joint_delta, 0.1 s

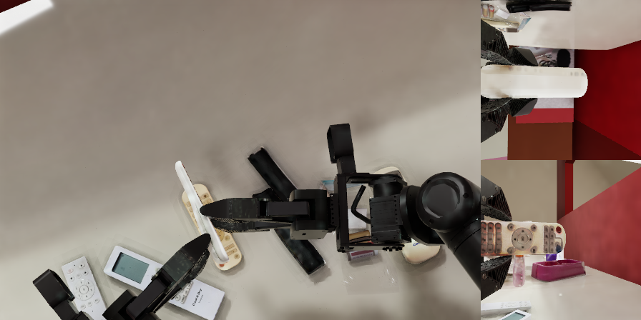R joints 3 -19 8 -84 -80 59 33, 353 -14 194, 37 93 0, 0 0 -100, 46. L joints 11 20 -8 -93 83 54 -29, 318 -6 193, 39 -92 0, 0 0 100, 43. Camera 154 16 1181, 25 -10 -96, -38 -92 0

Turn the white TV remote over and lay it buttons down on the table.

R500500500499499500499528 L500500500499500501501457
